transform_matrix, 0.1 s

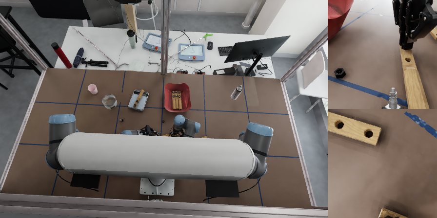R 352 -137 33, 0 0 -100, -62 79 0, 19. L 340 31 19, 25 -75 -62, -95 -32 0, 21. Camera -155 -25 1609, 42 0 -91, 4 -100 2
right matrix: -0.786 -0.618 -0.002 0.352 -0.618 0.786 0.000 -0.137 0.002 0.001 -1.000 0.033; gripper: 0.019
left matrix: 0.200 -0.947 0.251 0.340 -0.582 -0.321 -0.747 0.031 0.788 0.003 -0.615 0.019; gripper: 0.021

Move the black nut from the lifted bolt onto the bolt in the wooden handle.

right matrix: -0.872 -0.490 -0.002 0.354 -0.490 0.872 0.000 -0.137 0.002 0.001 -1.000 0.033; gripper: 0.032
left matrix: 0.200 -0.947 0.251 0.340 -0.582 -0.321 -0.747 0.030 0.788 0.004 -0.615 0.019; gripper: 0.000
